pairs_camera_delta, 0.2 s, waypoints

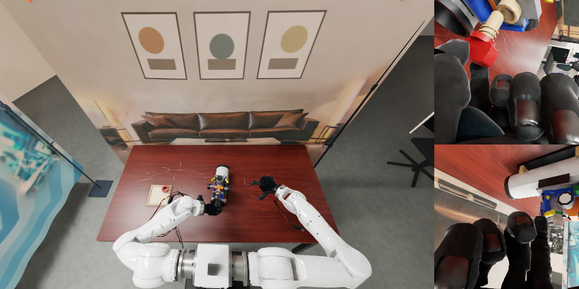R 251 285 1098, -38 67 63, 31 74 -60, 73, tips -77 -109 163, -51 -199 171, -30 -151 102, -14 -149 95, -2 -130 70. L -8 377 1119, 6 17 98, 100 0 -6, 9, tips -16 145 196, -5 153 183, -1 133 118, 2 131 100, 14 126 83. Camera 1282, -2 -63 -77

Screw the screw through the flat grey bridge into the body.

R: position x=+0 y=+0 z=+0 rotation rx=+0.1 ry=+0.0 rz=+0.0 grip=+2 thumb thumb_x=+1 thumb_y=+0 thumb_z=+0 index index_x=+1 index_y=+1 index_z=+0 little little_x=+0 little_y=+0 little_z=+0 | L: position x=+8 y=-2 z=+0 rotation rx=+0.1 ry=+0.5 rz=+0.7 grip=-8 thumb thumb_x=+0 thumb_y=+0 thumb_z=+0 index index_x=+0 index_y=+0 index_z=+0 ring ring_x=+0 ring_y=+0 ring_z=+0 little little_x=+0 little_y=+0 little_z=+0
